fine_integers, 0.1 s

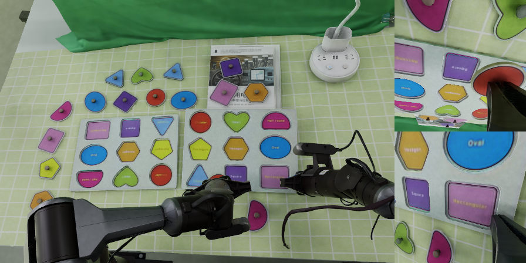R 227 -137 24, 24 40 -89, 11 -92 -38, 1. L 200 48 73, 43 5 -90, -19 98 -4, 12. Camera 1 -5 837, 41 13 -90, 6 -99 -12
22675,-13678,2407,-27126,-811,-3685,91,20020,4839,7349,-2721,26798,103,1193

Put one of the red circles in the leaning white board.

22528,-13942,2124,-27205,-652,-3613,182,26882,9133,8805,-6909,25371,-231,766
